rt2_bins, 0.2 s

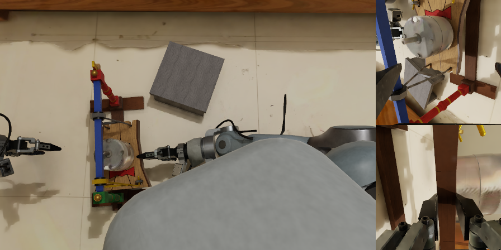R 272 99 142, 32 93 -21, 6 20 98, 20. L 362 306 290, -29 -62 -73, 28 67 -69, 100. Camera 93 13 1203, 20 -9 -98, -41 -91 0

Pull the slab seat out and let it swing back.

0 128 128 126 128 128 128 209 128 128 128 128 128 128 1
